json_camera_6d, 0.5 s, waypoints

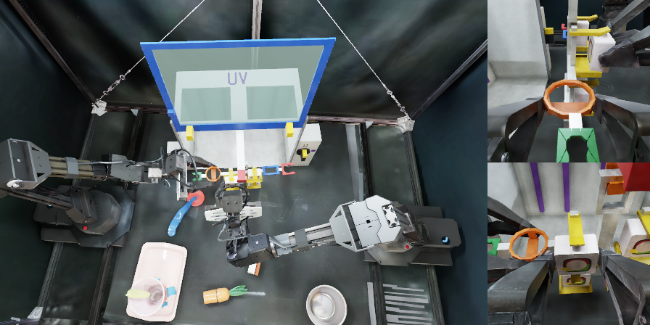R -35 60 853, -7 -77 63, 100 -7 3, 37. L -92 37 896, 96 3 28, 8 93 -36, 45. Camera 1000, 1 -39 -92
{"right": {"position": [-0.035, 0.060, 0.853], "rotation": [-0.025, -0.629, -0.777, 0.997, -0.073, 0.027], "gripper": 0.037}, "left": {"position": [-0.092, 0.037, 0.896], "rotation": [0.267, -0.364, -0.892, 0.076, 0.931, -0.357], "gripper": 0.045}}

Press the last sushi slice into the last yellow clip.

{"right": {"position": [-0.030, 0.028, 0.863], "rotation": [-0.020, -0.622, -0.783, 0.999, -0.034, 0.002], "gripper": 0.000}, "left": {"position": [-0.089, 0.047, 0.891], "rotation": [0.260, -0.347, -0.901, 0.036, 0.936, -0.350], "gripper": 0.000}}
